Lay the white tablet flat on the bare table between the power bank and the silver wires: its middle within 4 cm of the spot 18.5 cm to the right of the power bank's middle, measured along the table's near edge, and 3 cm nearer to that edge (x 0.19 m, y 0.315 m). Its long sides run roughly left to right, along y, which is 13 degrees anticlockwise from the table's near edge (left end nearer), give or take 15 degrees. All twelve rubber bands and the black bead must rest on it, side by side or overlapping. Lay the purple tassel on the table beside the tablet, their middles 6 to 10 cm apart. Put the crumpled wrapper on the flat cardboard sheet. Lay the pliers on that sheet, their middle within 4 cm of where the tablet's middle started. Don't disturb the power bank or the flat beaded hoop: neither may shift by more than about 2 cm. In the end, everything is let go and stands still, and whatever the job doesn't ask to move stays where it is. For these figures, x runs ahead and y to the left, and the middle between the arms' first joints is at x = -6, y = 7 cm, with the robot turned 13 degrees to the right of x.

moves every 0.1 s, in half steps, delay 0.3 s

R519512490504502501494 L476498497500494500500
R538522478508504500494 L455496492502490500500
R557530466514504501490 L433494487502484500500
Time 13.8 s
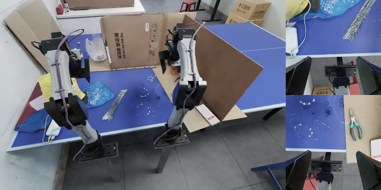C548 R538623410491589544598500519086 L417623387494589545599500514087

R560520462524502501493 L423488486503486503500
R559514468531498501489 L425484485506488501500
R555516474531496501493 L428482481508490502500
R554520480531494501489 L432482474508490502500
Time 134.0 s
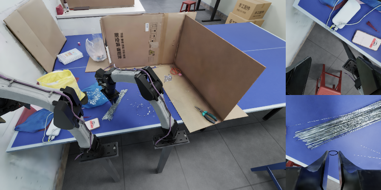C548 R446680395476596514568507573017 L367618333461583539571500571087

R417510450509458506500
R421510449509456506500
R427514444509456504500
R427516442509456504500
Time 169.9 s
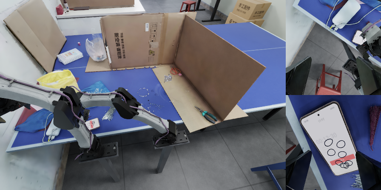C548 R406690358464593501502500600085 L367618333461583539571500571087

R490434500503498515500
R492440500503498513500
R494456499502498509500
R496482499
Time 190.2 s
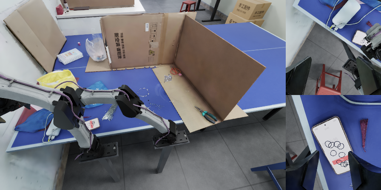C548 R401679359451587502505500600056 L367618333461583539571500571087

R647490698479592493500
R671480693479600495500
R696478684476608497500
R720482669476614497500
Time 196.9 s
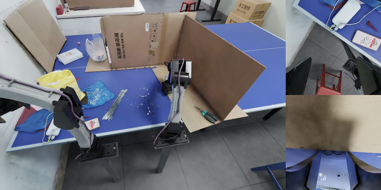C548 R543697437499600499540499408047 L367618333461583539571500571087

R501504496498500500494
R501504496498500500494
R501504496498500500494
R501504496498500500494
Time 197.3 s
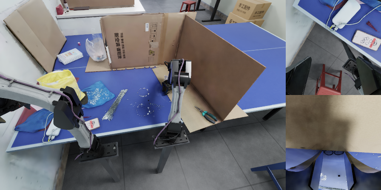C548 R543697437499600498540499408039 L367618333461583539571500571087

R501504496498500500494
R501504496498500500495
R501504496498500500495
R500496498502500498507
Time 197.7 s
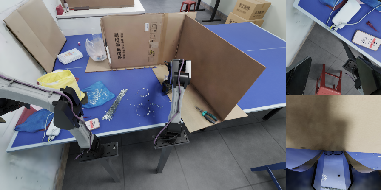C548 R543697437499600498540499408034 L367618333461583539571500571087

R502486502
R503470507509500498500
R504454511515500497500
R504426517523500497500
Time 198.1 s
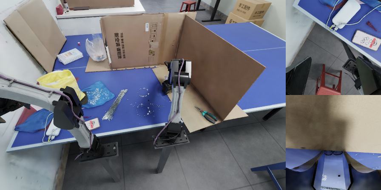C548 R543697437499600498540499408034 L367618333461583539571500571087

R505398524532500495500
R503398523530500497500
R501408523527500498500
R500430516521500499500
R499442512516500500500
R499444512516500500500
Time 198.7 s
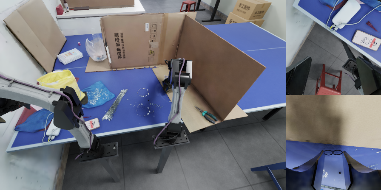C548 R544692438501600504540503408034 L367618333461583539571500571087

R499444512516500500500
R499446512516500500500
R500454510515498499500
R499472506508500500500
R498490502
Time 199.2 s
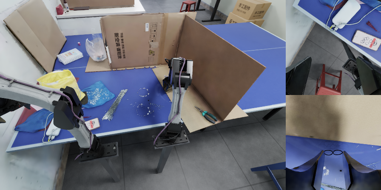C548 R544689439501600507540506408034 L367618333461583539571500571087

hold
hold
hold
hold
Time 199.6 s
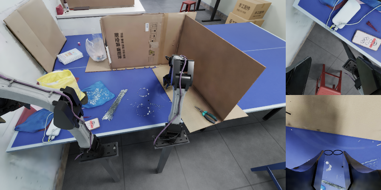C548 R544684440502599512540511409034 L367618333461583539571500571087

hold
R492502498500496500500
R486500497500492500500
R459496493504478499500
R431492486508464500500
R410486481511452498500
R407480487515448497500
R412480490517448498500
R412486488516448500500
R413490486515448499500
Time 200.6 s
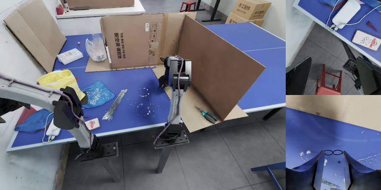C548 R534684436500599512553510416034 L367618333461583539571500571087

R413492484515448499500
R411494484515448499500
R412494482514450501500
R412492482514450501500
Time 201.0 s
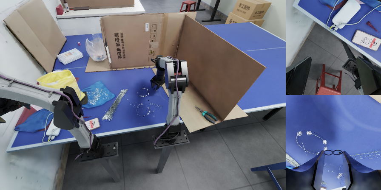C548 R520682433498598517572514432034 L367618333461583539571500571087

R412492480514450501500
R413492478516450502500
R411492476516450502500
R411492476516452504500
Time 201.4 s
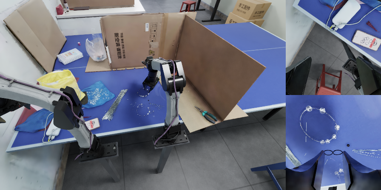C548 R506682428494598520587515452034 L367618333461583539571500571087

R411492476516452504500
R414494474514452503500
R412494472514452503500
R412494472514452503500
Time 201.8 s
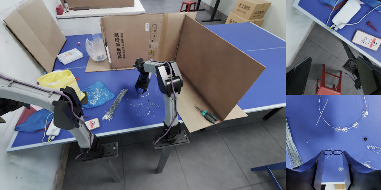C548 R492682423489597522595516475034 L367618333461583539571500571087

R410494473516454504500
R409494475515454506500
R407494477515454506500
R404494478515454506500
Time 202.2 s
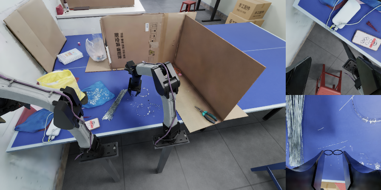C548 R480682416484596523599517498034 L367618333461583539571500571087

R402494480515454506500
R401502475513454505500
R404510472512454503500
R406512470512454503500
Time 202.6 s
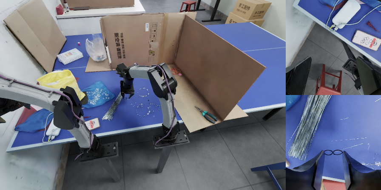C548 R467680409478595524596517520034 L367618333461583539571500571087

R404508470514454503500
R405506468513454505500
R403506465513454505500
R404508464513454505500
